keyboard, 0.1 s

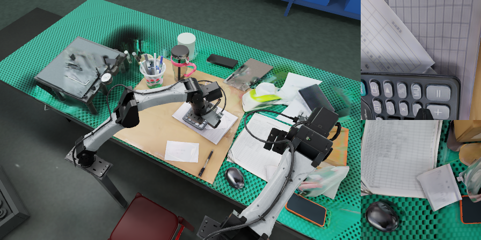R 337 650 329, 23 88 42, 88 0 -48, 98. L 103 874 591, 23 97 11, -58 23 -78, 0. Camera 958, 0 83 56, 100 0 0

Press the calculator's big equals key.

L> a1 f12 s1 j1
